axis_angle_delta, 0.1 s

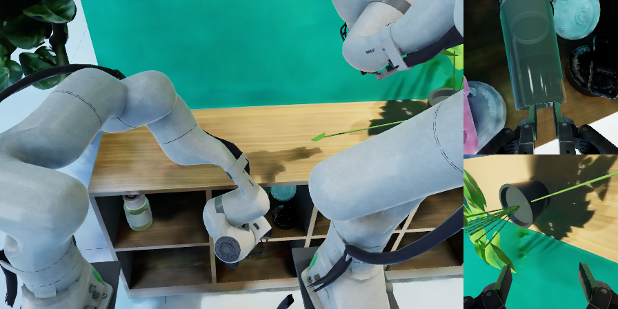R 421 -512 579, 25 -62 -74, 9 78 -62, 87. L 340 -161 26, 67 -33 -67, -32 -94 13, 25. Camera -427 -18 1092, 73 -6 -68, -8 -100 0

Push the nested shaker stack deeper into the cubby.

right position: 0.0 0.0 0.0; gripper: 8.7
left position: 0.3 -0.7 0.7; rotation: 0.35 -0.28 -0.89 2.2; gripper: 2.4
